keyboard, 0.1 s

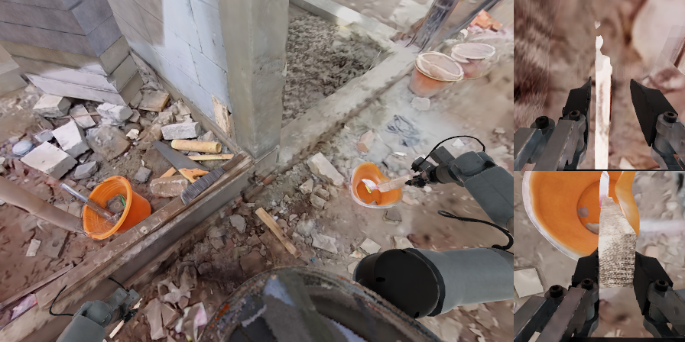R 646 906 512, -6 93 35, 82 -16 55, 22. L -523 1190 57, -2 99 14, 80 10 -60, 31. Camera 1235, 0 85 53, 100 0 0

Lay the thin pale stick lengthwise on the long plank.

R> a2 f21 w7 k3 l1 x22 L> a3 f6 x1
